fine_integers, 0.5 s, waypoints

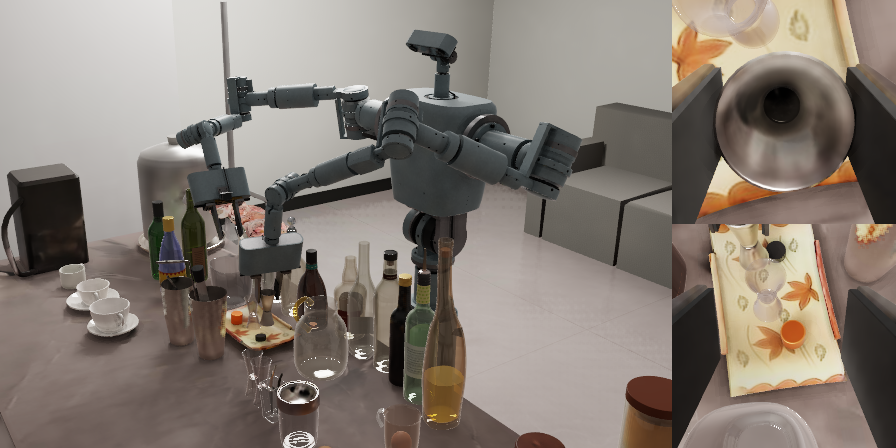R 522 -228 251, 9 61 -79, 99 -15 0, 47. L 503 -69 125, -5 -28 -96, -98 22 -1, 43. Camera 1333 1480 958, -52 -78 -34, -83 56 0
52200,-22819,25138,-19873,-17150,-6883,4695,50264,-6931,12509,18230,-22748,2761,4309

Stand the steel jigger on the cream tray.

52133,-22663,25184,-19858,-17131,-6890,4614,50056,-6885,9713,18223,-22754,2703,6178
